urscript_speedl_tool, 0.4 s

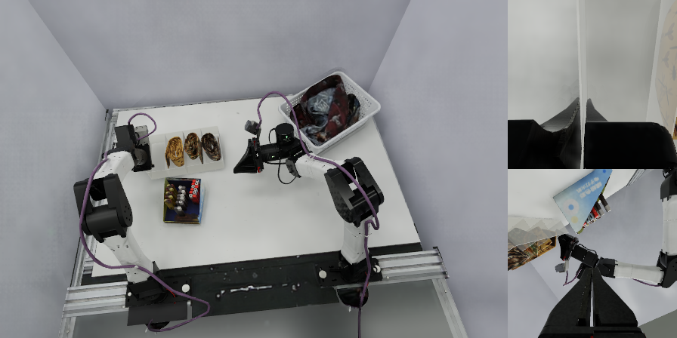R -70 829 462, -99 12 -11, 3 -53 -85, 0. L -421 952 543, -9 85 52, 99 0 17, 4. Camera 987, -1 87 48, 100 2 0

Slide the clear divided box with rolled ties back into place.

speedl(in_tool([0.000, 0.000, 0.000, 0.00, 0.00, 0.00]), a=5) # right
rq_move(255) # right
speedl(in_tool([-0.006, -0.003, 0.000, 0.02, -0.02, -0.01]), a=5) # left
rq_move(182) # left
